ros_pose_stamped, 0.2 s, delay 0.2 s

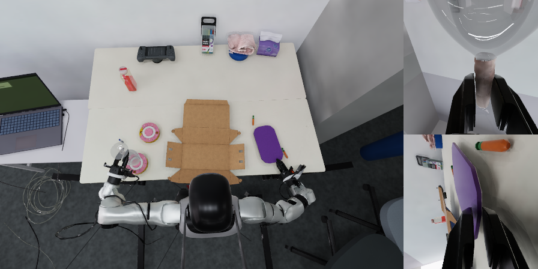R 201 -353 21, 90 31 -31, -29 -11 -95, 8. L 238 330 200, 95 -30 7, 30 95 0, 14. Camera 34 27 1016, 31 -1 -95, -4 -100 0
right_pose: {position: {x: 0.2010, y: -0.3530, z: 0.0211}, orientation: {x: -0.660, y: 0.466, z: -0.345, w: 0.477}}
right_gripper: {position: 0.0081}
left_pose: {position: {x: 0.2378, y: 0.3298, z: 0.2002}, orientation: {x: 0.105, y: 0.673, z: -0.113, w: 0.724}}
left_gripper: {position: 0.0136}

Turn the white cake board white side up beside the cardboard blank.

right_pose: {position: {x: 0.1990, y: -0.3534, z: 0.0196}, orientation: {x: -0.662, y: 0.470, z: -0.341, w: 0.474}}
right_gripper: {position: 0.0000}
left_pose: {position: {x: 0.2302, y: 0.3283, z: 0.1837}, orientation: {x: 0.126, y: 0.674, z: -0.129, w: 0.716}}
left_gripper: {position: 0.0000}
